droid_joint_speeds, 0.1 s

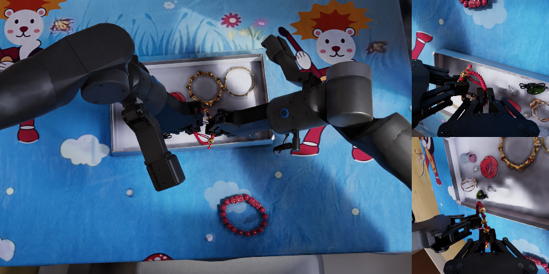R joints 22 23 -40 -94 127 48 -55, 366 41 103, 6 70 -71, -5 -71 -70, 6. L joints -82 42 112 -94 15 -27 -40, 374 74 93, -3 -42 -91, -17 90 -41, 6. Camera 115 59 906, 29 -1 -96, -3 -100 0

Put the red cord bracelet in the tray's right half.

[0.02, 0.00, 0.01, 0.00, 0.01, 0.00, 0.01, 0.99, 0.00, 0.00, 0.00, 0.00, 0.00, 0.00, 0.00, 0.74]
